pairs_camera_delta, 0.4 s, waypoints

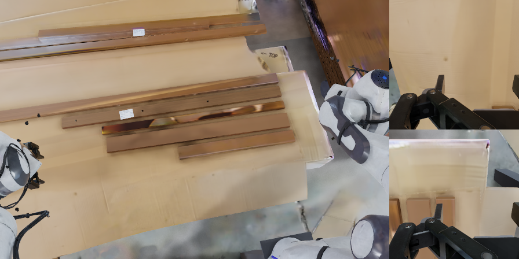R 492 -8 1123, 0 35 93, 16 92 -35, 85. L -533 142 1077, 0 36 93, -18 -92 36, 84. Camera 1260, 0 -36 -93

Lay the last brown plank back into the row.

R: position x=+0 y=+0 z=+0 grip=+1 | L: position x=-15 y=+3 z=-14 rotation rx=+0.6 ry=+0.5 rz=+1.4 grip=+1
